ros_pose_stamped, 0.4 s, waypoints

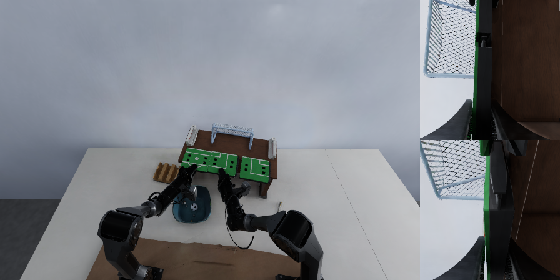R 395 7 222, 96 28 0, 0 0 -100, 14. L 407 128 222, 83 -55 0, 1 0 -100, 14. Camera -93 33 987, 66 4 -75, 7 -100 1
right_pose: {position: {x: 0.3949, y: 0.0068, z: 0.2223}, orientation: {x: -0.565, y: 0.426, z: -0.425, w: 0.564}}
right_gripper: {position: 0.0140}
left_pose: {position: {x: 0.4074, y: 0.1280, z: 0.2222}, orientation: {x: -0.333, y: 0.622, z: -0.623, w: 0.338}}
left_gripper: {position: 0.0140}

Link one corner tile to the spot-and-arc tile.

right_pose: {position: {x: 0.3922, y: 0.0111, z: 0.2222}, orientation: {x: -0.569, y: 0.422, z: -0.423, w: 0.566}}
right_gripper: {position: 0.0000}
left_pose: {position: {x: 0.4085, y: 0.1318, z: 0.2214}, orientation: {x: -0.341, y: 0.620, z: -0.617, w: 0.345}}
left_gripper: {position: 0.0000}
